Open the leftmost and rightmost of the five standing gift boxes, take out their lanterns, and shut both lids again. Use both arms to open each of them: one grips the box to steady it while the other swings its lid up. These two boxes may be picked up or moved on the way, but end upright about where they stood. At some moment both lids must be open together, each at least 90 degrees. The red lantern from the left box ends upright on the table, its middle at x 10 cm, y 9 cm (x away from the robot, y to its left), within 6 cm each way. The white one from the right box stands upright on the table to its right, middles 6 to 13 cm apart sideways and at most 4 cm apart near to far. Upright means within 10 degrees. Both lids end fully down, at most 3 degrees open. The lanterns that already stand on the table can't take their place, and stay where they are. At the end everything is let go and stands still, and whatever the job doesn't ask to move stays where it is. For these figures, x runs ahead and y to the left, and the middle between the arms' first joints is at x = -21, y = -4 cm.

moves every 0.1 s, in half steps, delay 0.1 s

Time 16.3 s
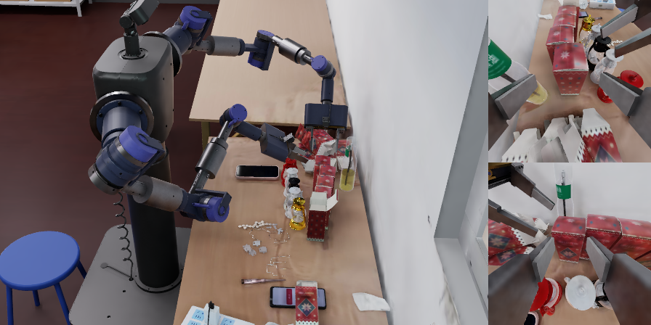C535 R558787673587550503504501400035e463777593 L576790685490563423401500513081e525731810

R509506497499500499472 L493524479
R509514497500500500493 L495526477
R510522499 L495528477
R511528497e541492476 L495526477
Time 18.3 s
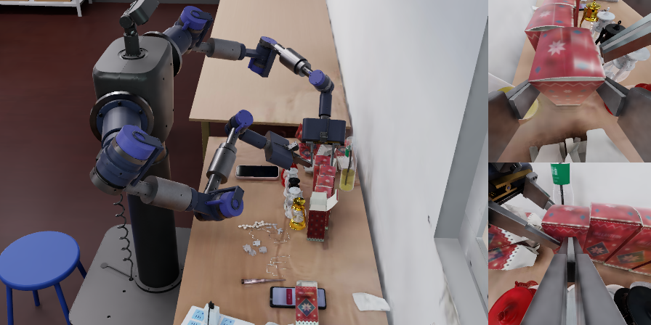C535 R562794672587550504504501400000e474775587 L573800676489563423401500513062e527735804

L500500500500500500489
L499500499500500500489
L500500500500500500489
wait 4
R503500500
R503500500
R504500499
R506500500e516492493
Re518492493
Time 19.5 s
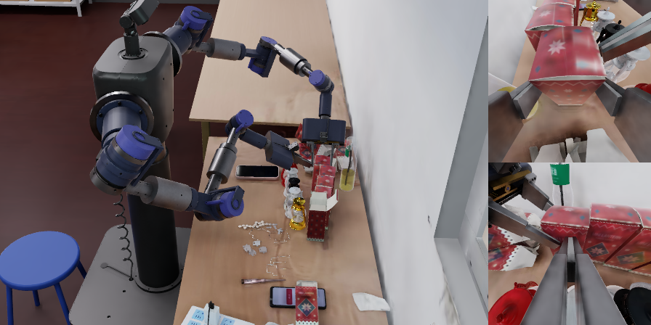C535 R563794672587550504504501400000e475775586 L573800676489563423401500513060e527735804

R504498499
R504500499
R506500500
R506500500
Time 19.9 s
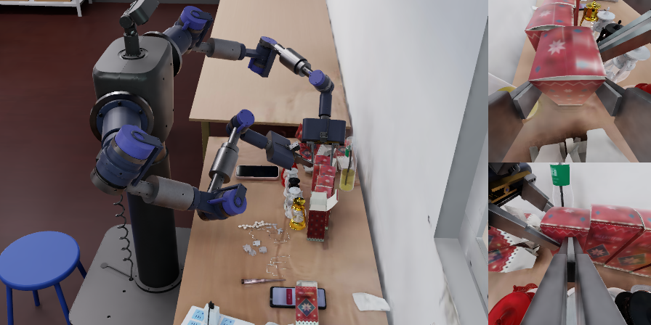C535 R564794672587550504504501400000e477774586 L574800676490563423401500513060e527735804

hold
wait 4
R503496500
R504492499
R504490499
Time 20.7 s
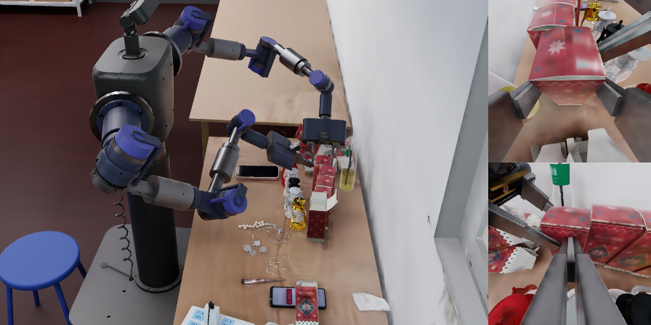C535 R564794672586550504504501400000e477773586 L574800676490563423401500513060e527735804

R503488500
R503486500
R503486500
R503484500
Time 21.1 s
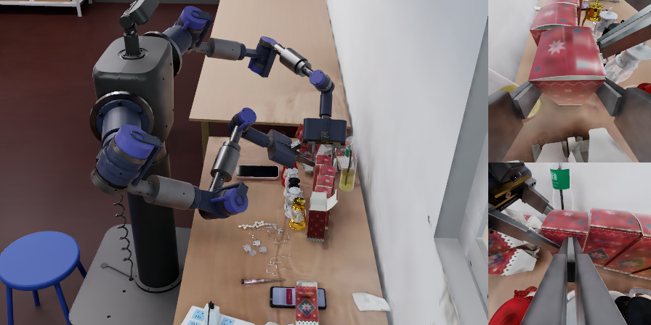C535 R565793672586550504504501400000e478772586 L575800677490563423401500512060e527735804

R504484499
R510480499
R511480497e518486499
R514478497
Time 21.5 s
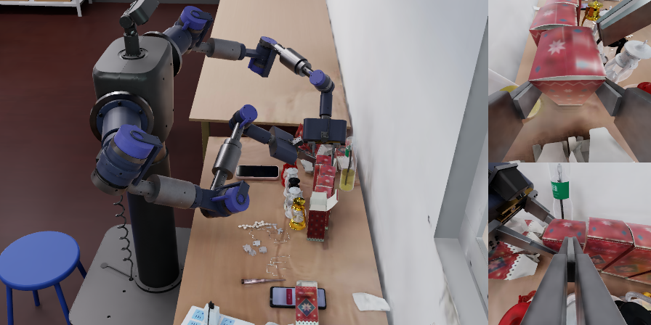C535 R566789672587550504504500400000e480771586 L575800677490563423401501513060e527735804

R517478497
R520480497
R521482496
R524484496
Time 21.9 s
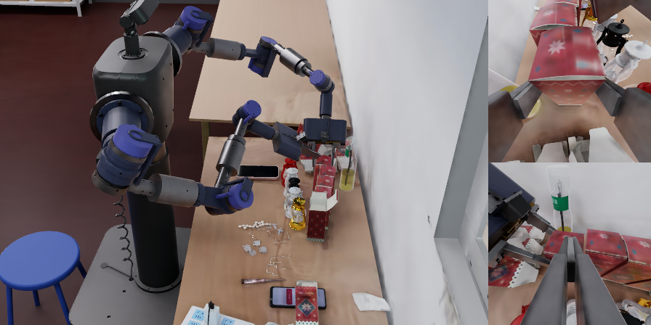C535 R570784671587550504504501400000e483768586 L575800677490563423401501513060e527735804

R527486496
R527488496
R527492496
R528496497
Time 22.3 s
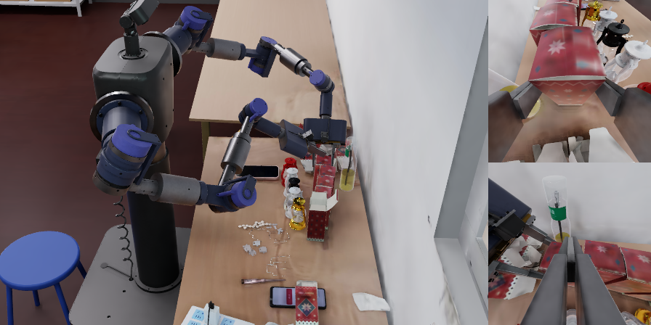C535 R575782670587550504504501400000e486766586 L575800677490563423401501513060e527735804

R530498496
R527502496
R524504496
R517506497
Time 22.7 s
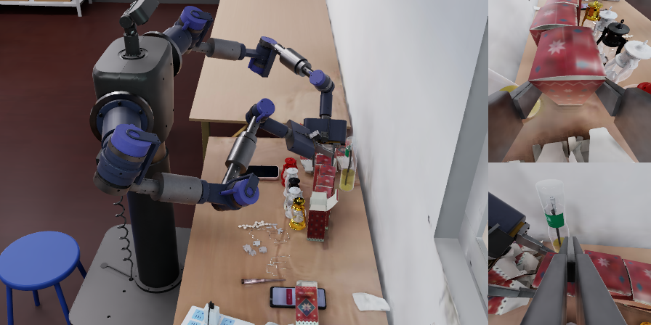C535 R581782670587550504504501400000e488764586 L575800677490563423401501513060e527735804

R514506497
R501500499e490506504
R492494500e487508504
R494498500
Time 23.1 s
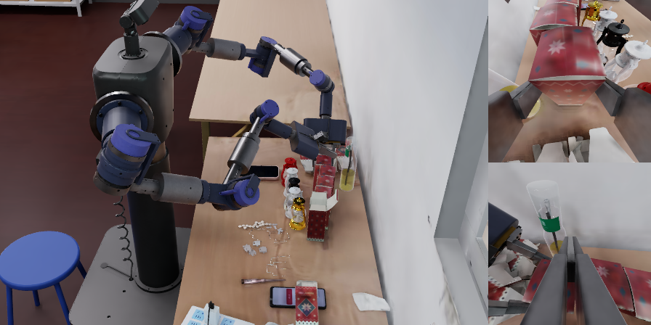C535 R584782668587549503503500400000e488764586 L575800677490563423401501513060e527735804

hold
hold
hold
R486502503
R474504505
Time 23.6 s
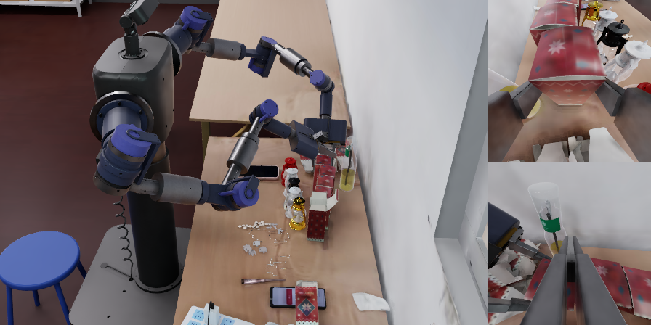C535 R583781668587550503503501400000e487765586 L575800677490563423401501513060e527735804

R449508508
R429510511
R422514512
R422516512500502500500
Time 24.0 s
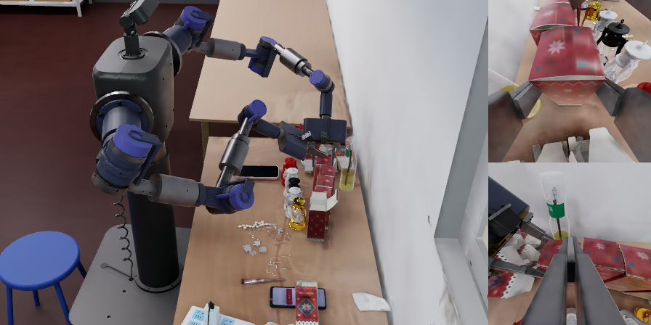C535 R572783670587550503503500400000e483769586 L575800677490563423401501513060e527735804

R448526509
R470534507
R490538504
R504540499e503504492
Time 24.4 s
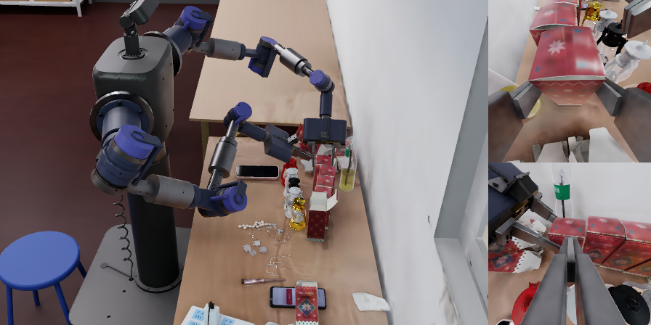C535 R561788672587550503503501400000e477772588 L575800677490563423401501513060e527735804

R506530497e506500492
R504518499
R503508500
hold
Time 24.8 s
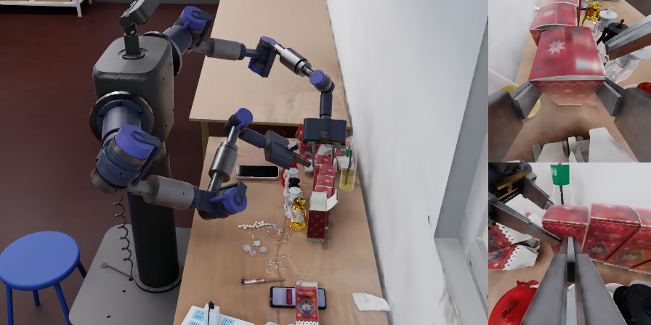C535 R562794672587550503503501400000e477773586 L575800677490563423401501513060e527735804

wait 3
R503500500
R506498500
R506500500
hold
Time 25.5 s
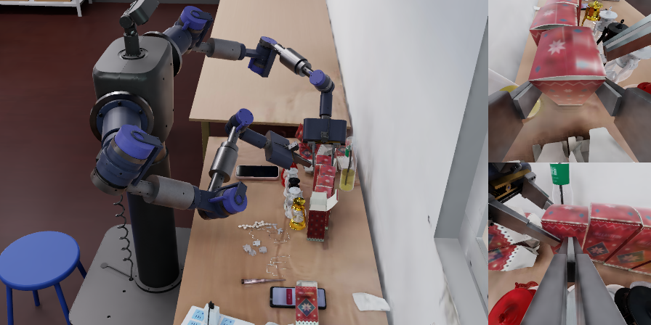C535 R563794672587550503503500400000e477773586 L575800677490563423401501513060e527735804

R503500500
R504498499
R506500497
R504500499
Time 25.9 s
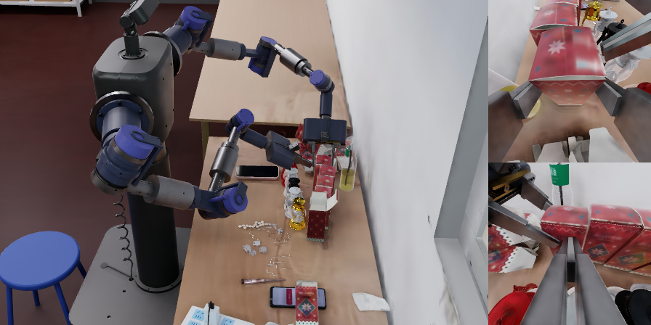C535 R563794672587550503503500400000e478773586 L575800677490563423401501513060e527735804

hold
R503500500
R506500500
R507500499
R507500499
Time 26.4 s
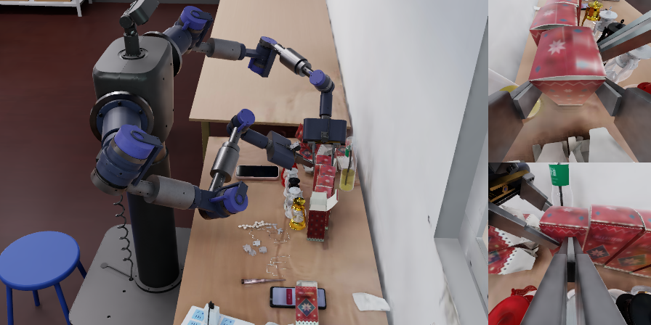C535 R564794672587550503503500400000e478773586 L575800677490563423401501513059e527735804

hold
hold
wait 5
R501498499
R501496499
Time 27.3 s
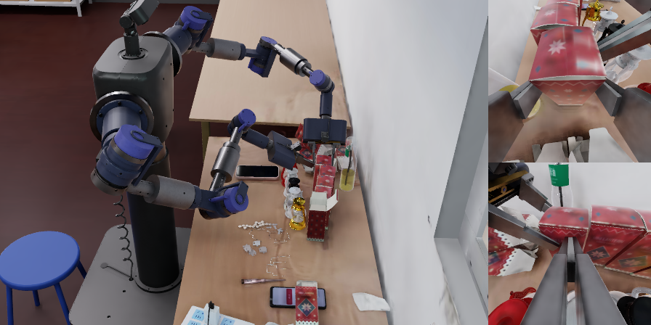C535 R565794672587550503503501400000e478772586 L575800677490563423401500512059e527735804

R500496500
R500496500
R501494501
R501494501
R500494500
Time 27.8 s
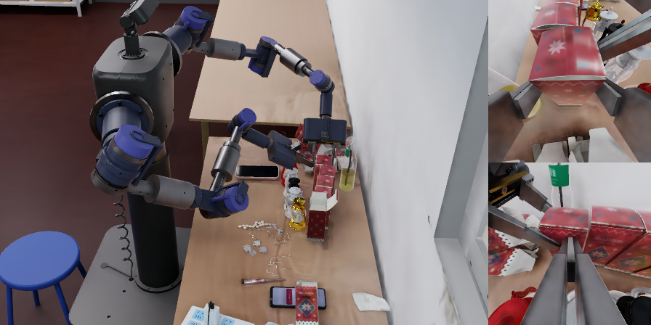C535 R565794672586550503503501400000e479772586 L575800677490563423401500512059e527735804

R501494499
R501494499
R501494499
R500494500
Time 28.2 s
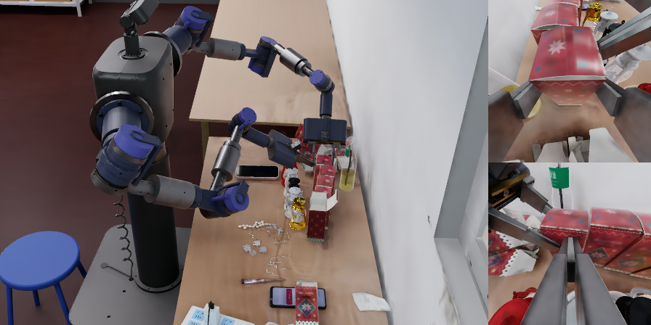C535 R565793672586550503503501400000e479772586 L575800677491563423401500512059e527735804

R500492500
R500490500
R501494499
hold
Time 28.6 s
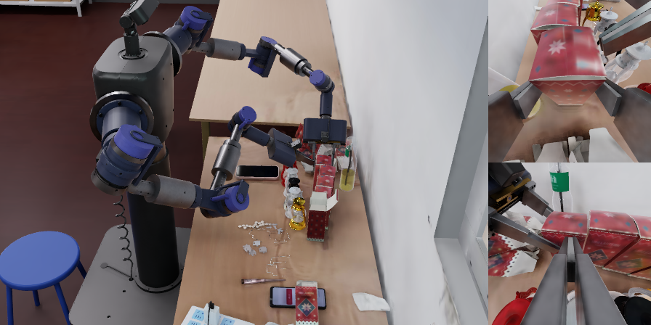C535 R565792672586550503503501400000e479771586 L575800677491563423401500512059e527735804

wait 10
R499498501
R500496500
R500494500
R499496501
R499496501
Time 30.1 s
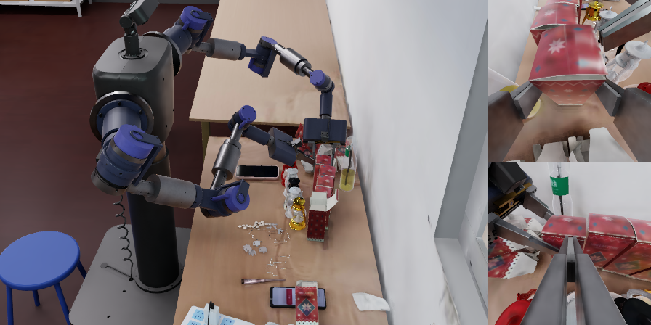C535 R565791672587550503503500400000e480771586 L575800677490563423401501513059e527735804

R500496500
R500494500
R499494501
R499492501
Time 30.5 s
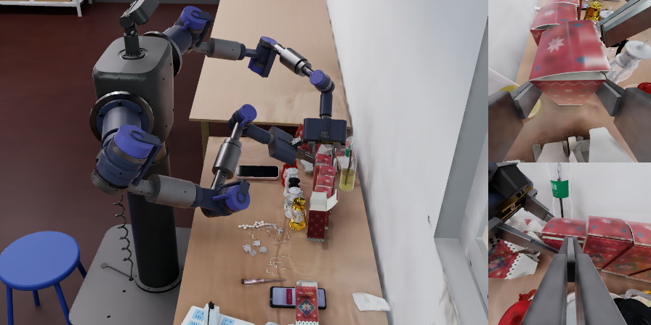C535 R565789672587550503503500400000e480771587 L575800677490563423401500513059e527735804

R499492501
R499496501
R500500500
hold
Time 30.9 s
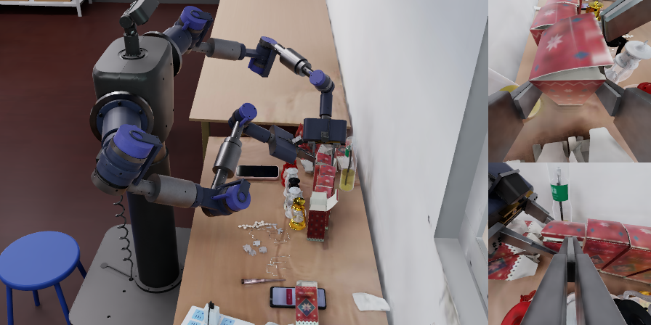C535 R566788672587550503503500400000e480770587 L575800677490563423401500513059e527735804

hold
R500500500
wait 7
R500504500
R497508500
R500508500
R503508500
R506504500
R507502499
R507498499
R508494500
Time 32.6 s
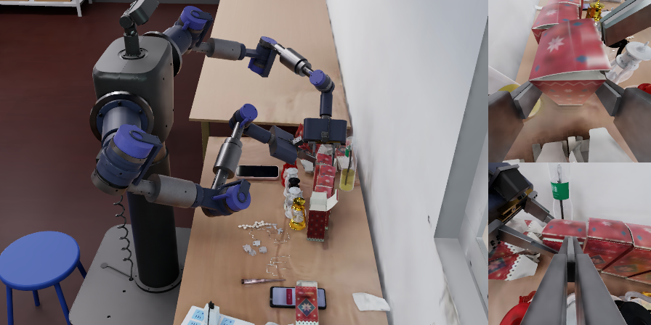C535 R566789672587550503503500400000e481770587 L575800677491563423401499512059e527735804

R507490499
R509488497
R510486499
R510486499
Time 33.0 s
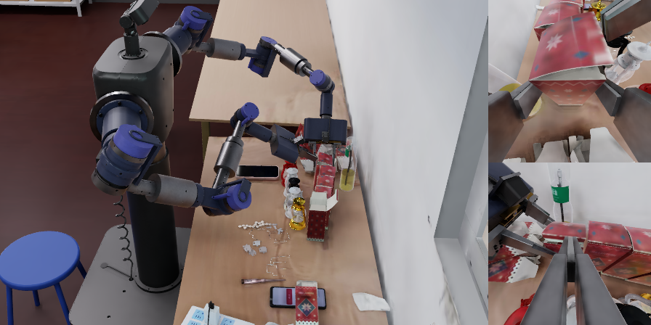C535 R567787672586550503503501400000e481770587 L576800677491563423401499511059e527735804

R513486499
R516484496
R518484496
R521488496 L496500499
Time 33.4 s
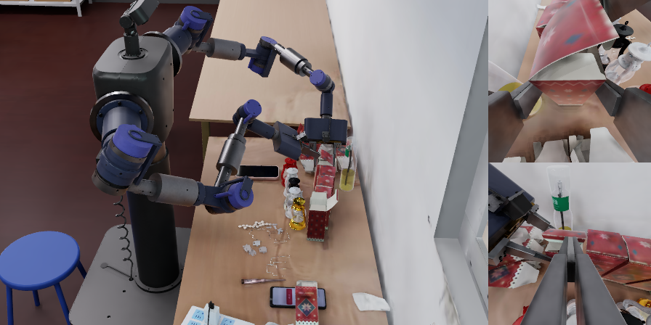C535 R570783672587550504504501400000e483768587 L576800677492563423400499510059e527735804

R524490496 L496500499
R524490496
R524494496
R526496495
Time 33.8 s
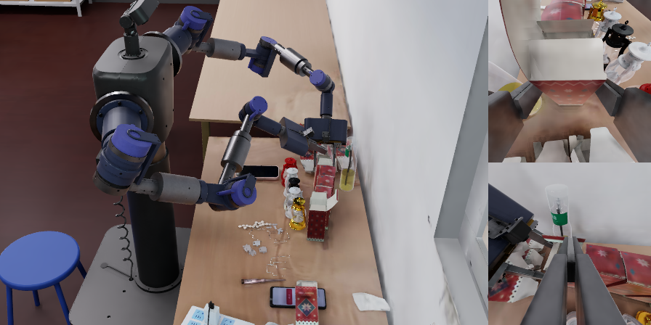C535 R576779671587548504503501400000e486765587 L576800677492563423401499510059e527735804

R526500495
R526504495
R524504496
R524504496
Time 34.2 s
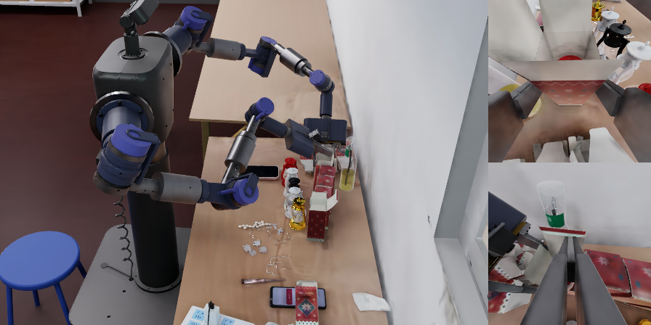C535 R580781670587550503503501400000e487764587 L575800677491563423401499511059e527735804

R520504497
R514506497
R503500497e490506504
R494496497e487508504
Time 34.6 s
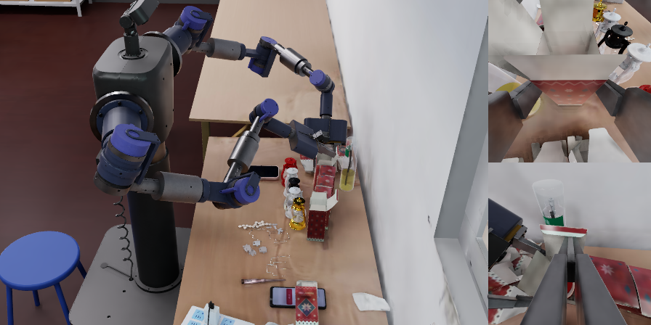C535 R583782670587550503504501400000e488763587 L575800677491563423401499510060e527735804

R496498499
hold
hold
hold
R496498501500500500540 L501500501500500500516
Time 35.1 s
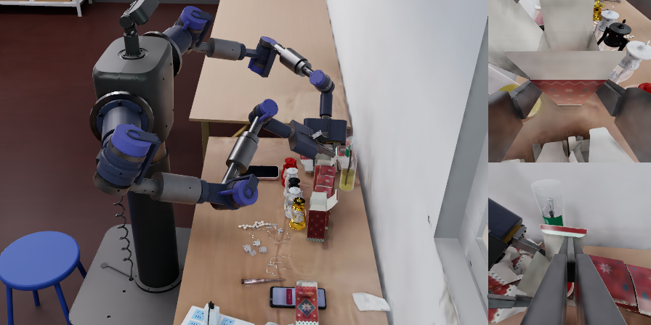C535 R583782669587550503503501400000e487764587 L575800677491563423401500512060e527735804

R493498501500500500540 L500500500500500500516
R484496501500500500532 L501498501500500500507
R476494504500500500510 L501496504
R469492503 L501486513
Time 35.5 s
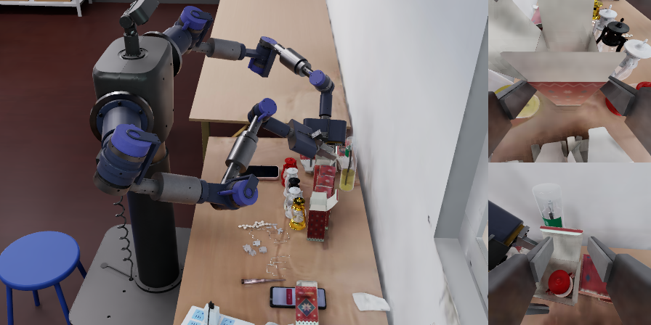C535 R582781669587550503503501400045e487765587 L574800677490564423401500513075e527735804

R466492500 L503476520
R466488491501502507500 L507462530500496500500
R466486480501502513500 L507452535501494501500
R468482467501504518500 L504454533507484504500
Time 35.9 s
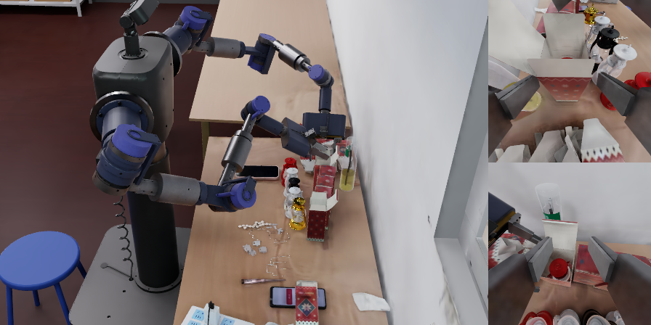C535 R575778667585552502502501400046e485766587 L574795681490564423401499512075e526732808

R468482459501506521500 L501458527510476507500
R475484452503506523500 L498464518513466507500
R479488447503504523500 L497468511515458510500
R486494443503506523500 L496468507518458510500e500474511
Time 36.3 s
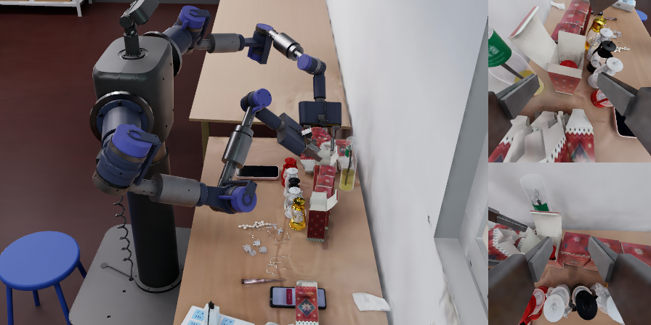C535 R568776659576565500499502400046e486766586 L573787686502569428401491490075e524725814

R492500441501506524500 L497468506518458510500e506484497
R493502439501506524500 L496472501518458510500
R496502439503506523500 L494474500520456511500
R496504439503504523500 L500478492518456510500
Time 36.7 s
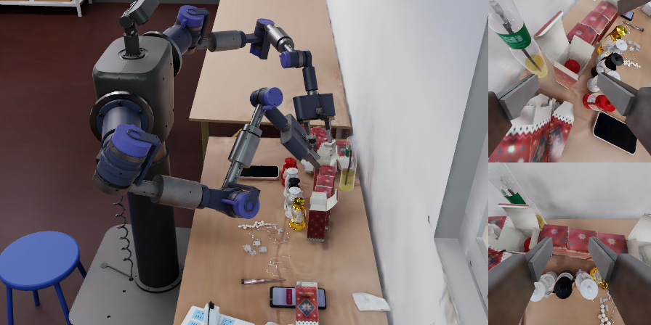C535 R566776646563578498494502400046e489765582 L572781687516580442412485455075e526720813

R495504438503504523500 L502484484518458510500e540508438
R495504438503506523500 L503490477520456511500e546512418
R496502439501506524500 L503492469518456513500
R495502441501506524500 L505496468517458511500
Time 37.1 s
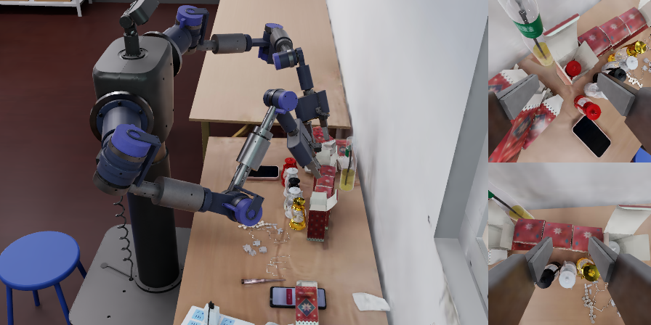C535 R564776634549587497491502400046e493763578 L572779684524589461433486427075e534720799

R493502439503506523500 L505494468517456511500
R495504438503506523500 L505494468518456513500e538494387
R495504438501506524500 L505494468518456513500e529496384
R495502446501504521500 L500496472517462511500
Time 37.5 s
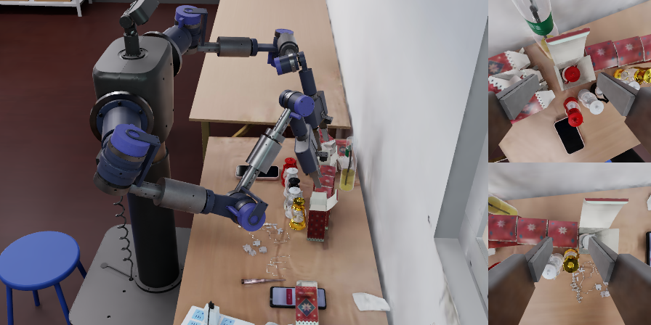C535 R563777621533594497486502401046e497761573 L573778678526595481463492407076e543717778

R496500453501504518500 L500496475515466510500
R497500466500504511500 L502496482510476507500
R499500479500502506500 L500496486504486504500
R500502492 L501498496503494503500
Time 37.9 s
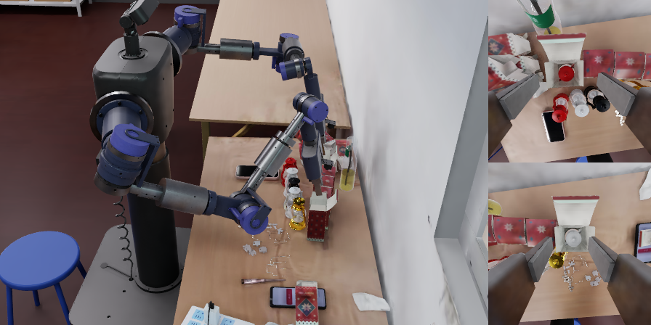C535 R563777612523597497483500401046e500759570 L573777673522597495484498401076e546715762

hold
hold
hold
hold
R499502499501500501484 L500502500500500500460
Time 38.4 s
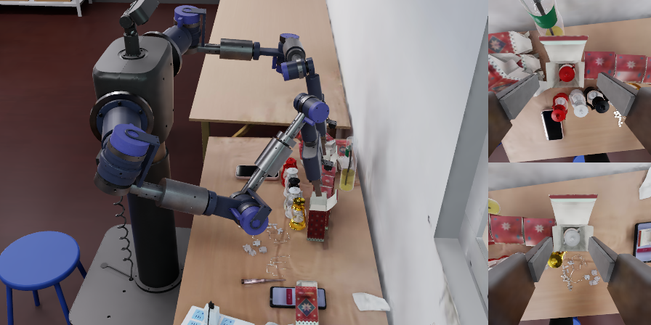C535 R562777612522598497484500401046e500759569 L573777673521598496486499401076e546714761

R499504499501500501484 L500504500500500500460
R500510497500500500494 L500508503500500500472
R499516496 L501512504500500500490
R496524496 L501516504500498500495
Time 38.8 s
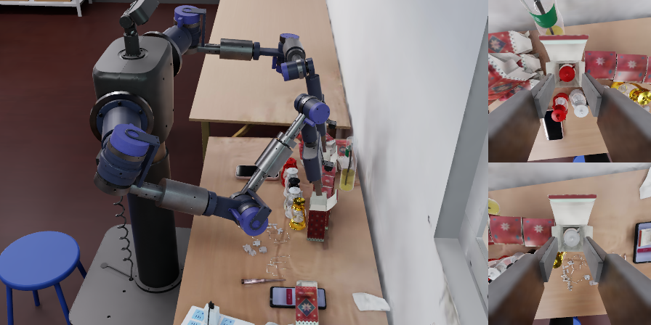C535 R562778611521598497483501401032e500760569 L573778673521598496486499401033e546714761

R497530497 L503520503
R497536497 L503528503
R500538497e479522504 L501534504
R499540499e477522505 L500544503
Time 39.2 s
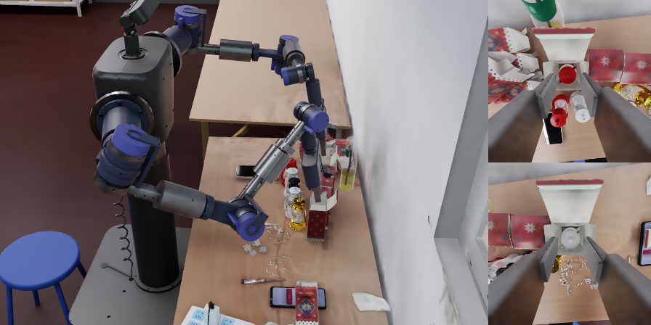C535 R562785610521598497483501401032e497763568 L574783674521598497486499401030e545717761

R499542499 L500550500
R497540500 L499548501
R499534501 L499544501e492536500
R500524500 L500530500e493530499
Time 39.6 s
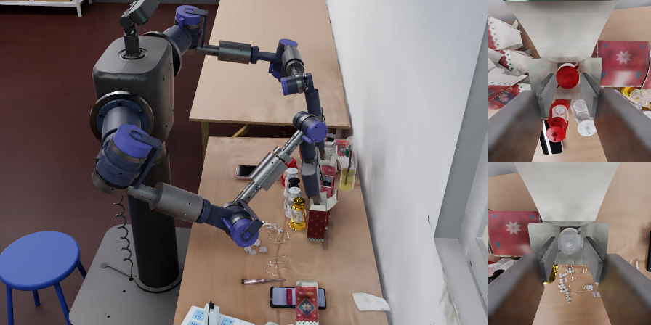C535 R562792610522598497483501401032e493768567 L574792674521598496486499401030e544721762

R499516499 L500520500
R499508499 L499510501
hold
hold
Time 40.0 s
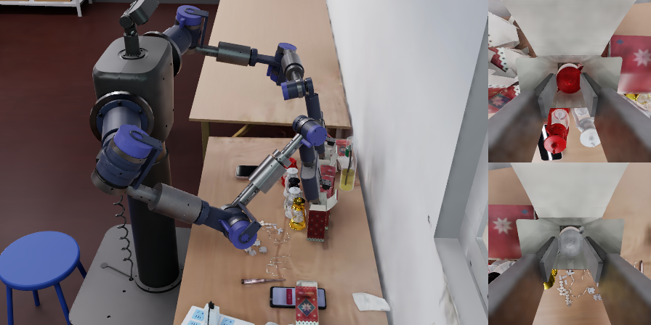C535 R562795611521598498484501401032e492769567 L574796674521598497487500401030e544725762

hold
R500502500500500503508 L500502497500500500510
R499504501500500503508 L500504497500500500510
L499504499
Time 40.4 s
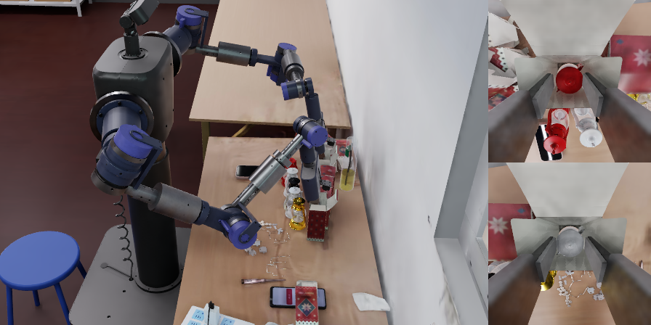C535 R562796610520598497484501401038e492769567 L574796674521598497487499401038e544725762

R499504501 L500504500
R500504500 L500504500
R500504500 L500506500
R500504500 L500506500
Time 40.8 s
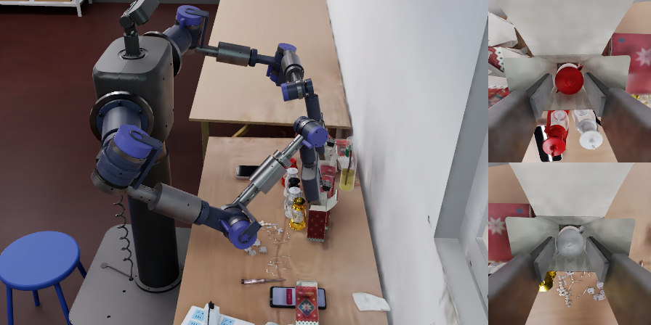C535 R562796610520598497484501401039e492769567 L574797674521598497487499401040e544725762

R499506501 L499504499
R500506500 L500504500
R500504500 L500504500
R500504500 L500504500
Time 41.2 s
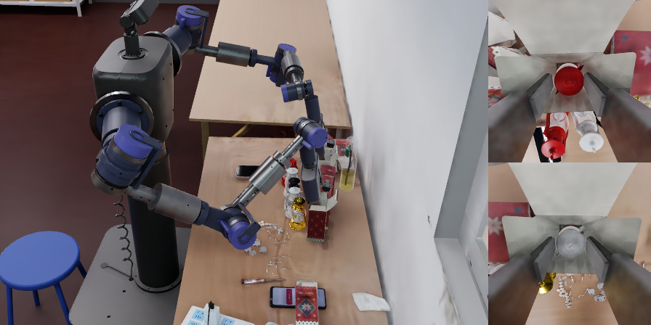C535 R562797610521598497484501401039e492770567 L574798674521598497487499401040e543726762

R500504500 L500506500
R500506500 L500506500
R499506501 L500504500
R497506500 L500504500
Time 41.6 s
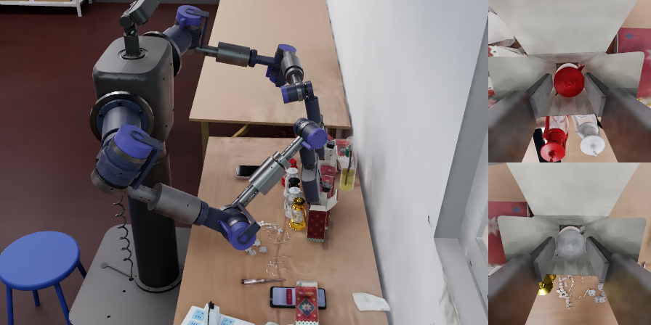C535 R562798611521598497484501401039e491770567 L574799674521598497487499401040e543726762

R500504500 L500506500
R500504500 L500506500
R500506500 L500506500
R500506500 L500504500
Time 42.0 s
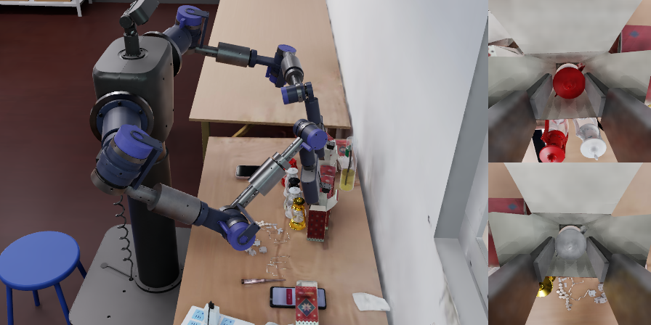C535 R562798611521598497484501401039e491770567 L574800674521598497487499401040e543727762

R500504500 L500504500
R500504500 L500504500
hold
hold
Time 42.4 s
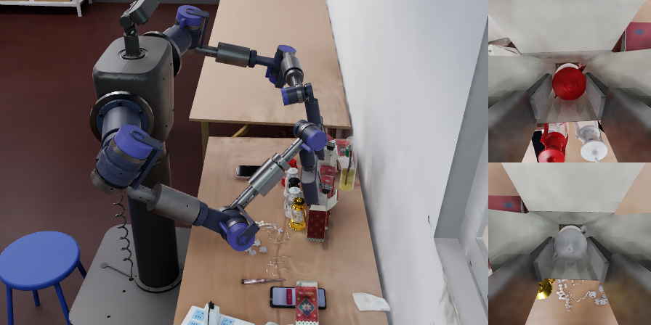C535 R562799611521598497484501401039e490771567 L574800674521598497487499401040e543727762

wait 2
R500500500500500500495 L500500500500500500495
R500500500500500500495 L500500500500500500495
R500500500500500500494 L500500500500500500494
R500500500500500500495 L500500500500500500495
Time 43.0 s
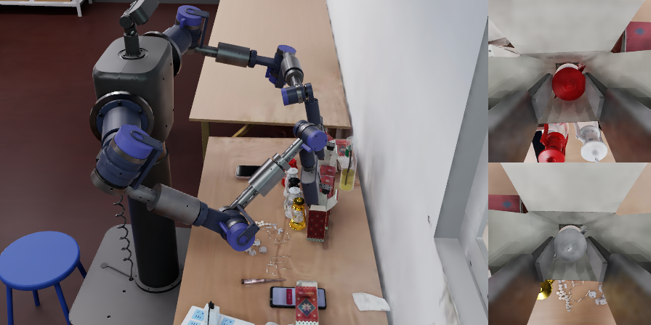C535 R562799611520598497484501401037e490771567 L574800674521598497487499401038e543727762

R500500500500500500495 L500500500500500500495
R500500500500500500507 L500500500500500500507
hold
hold
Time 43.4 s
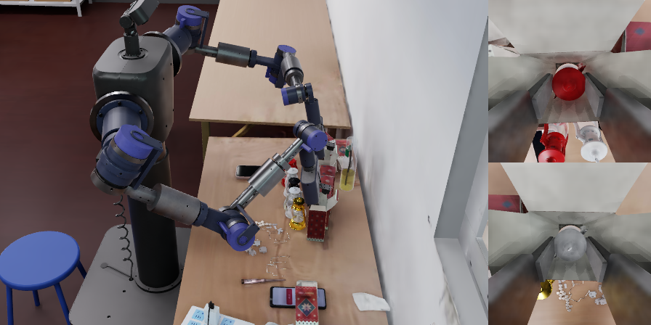C535 R562799611520598497484501401037e491771567 L574800674521598497487499401038e543727762

hold
R500496500 L500496500
R500492500 L499492499
R500480500 L500478500
R499470499 L499470501
R500450500 L500452500
R500438500 L500438500
